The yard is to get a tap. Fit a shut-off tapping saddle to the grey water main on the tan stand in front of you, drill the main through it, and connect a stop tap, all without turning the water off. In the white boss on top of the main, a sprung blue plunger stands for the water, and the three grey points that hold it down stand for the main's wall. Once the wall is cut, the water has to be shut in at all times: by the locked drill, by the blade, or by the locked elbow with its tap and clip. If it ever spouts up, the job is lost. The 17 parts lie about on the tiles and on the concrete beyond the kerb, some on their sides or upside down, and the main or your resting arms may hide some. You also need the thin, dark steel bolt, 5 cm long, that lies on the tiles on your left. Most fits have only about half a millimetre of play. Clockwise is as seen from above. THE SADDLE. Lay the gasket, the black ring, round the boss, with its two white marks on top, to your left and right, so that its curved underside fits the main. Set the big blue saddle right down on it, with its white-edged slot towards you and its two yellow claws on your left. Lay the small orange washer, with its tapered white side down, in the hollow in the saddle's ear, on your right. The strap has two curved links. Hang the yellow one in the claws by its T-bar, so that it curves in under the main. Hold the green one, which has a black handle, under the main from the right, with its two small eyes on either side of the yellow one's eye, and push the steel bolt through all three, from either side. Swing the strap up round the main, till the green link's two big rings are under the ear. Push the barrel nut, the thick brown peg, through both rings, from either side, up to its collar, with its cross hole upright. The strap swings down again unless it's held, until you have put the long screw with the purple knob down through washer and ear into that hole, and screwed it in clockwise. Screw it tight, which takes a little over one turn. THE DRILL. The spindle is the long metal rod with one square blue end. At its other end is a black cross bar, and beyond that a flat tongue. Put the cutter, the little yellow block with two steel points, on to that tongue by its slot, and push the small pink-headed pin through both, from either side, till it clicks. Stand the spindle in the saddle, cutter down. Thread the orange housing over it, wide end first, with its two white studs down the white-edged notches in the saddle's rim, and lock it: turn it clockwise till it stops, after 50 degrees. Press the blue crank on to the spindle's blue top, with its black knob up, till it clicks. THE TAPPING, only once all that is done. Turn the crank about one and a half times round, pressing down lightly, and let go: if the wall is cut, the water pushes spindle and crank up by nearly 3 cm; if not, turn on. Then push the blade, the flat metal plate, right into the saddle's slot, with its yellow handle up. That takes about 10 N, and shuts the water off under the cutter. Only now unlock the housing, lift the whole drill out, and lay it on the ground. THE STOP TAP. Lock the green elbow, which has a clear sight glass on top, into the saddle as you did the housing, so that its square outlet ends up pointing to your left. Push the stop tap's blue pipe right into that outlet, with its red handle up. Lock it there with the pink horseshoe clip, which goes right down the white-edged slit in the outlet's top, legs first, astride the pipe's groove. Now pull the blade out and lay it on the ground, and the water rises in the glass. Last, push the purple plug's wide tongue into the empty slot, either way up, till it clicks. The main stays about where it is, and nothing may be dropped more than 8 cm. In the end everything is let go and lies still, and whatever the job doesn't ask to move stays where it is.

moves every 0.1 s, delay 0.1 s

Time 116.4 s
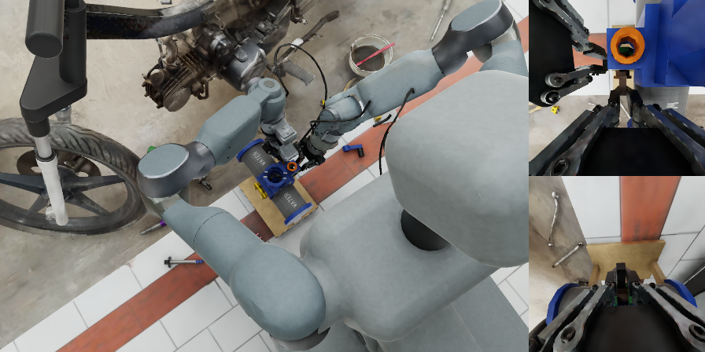C575 R523818339468591474559498419016e616694380 L512810345518596479420502441011e450697298

L504501494
L503501496
L501501498
L501501498
L501501498
L501501498
L501501498
L501501498
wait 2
L500500499500500500514
L500500499500500500508
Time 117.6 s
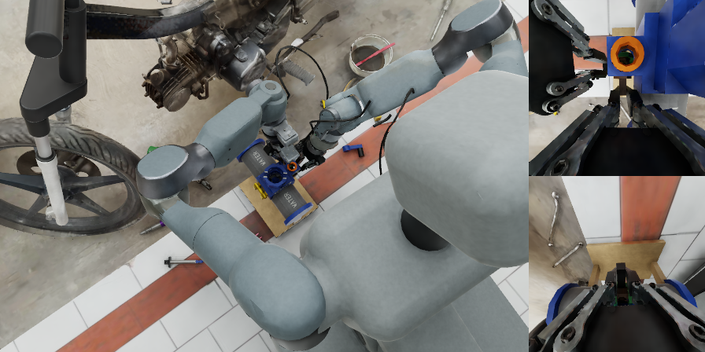C575 R523818340468591474559498419016e616694380 L513811344518596479420502441011e450697297

L500500499500500500506
hold
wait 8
L499495501
L497489504
L497482508
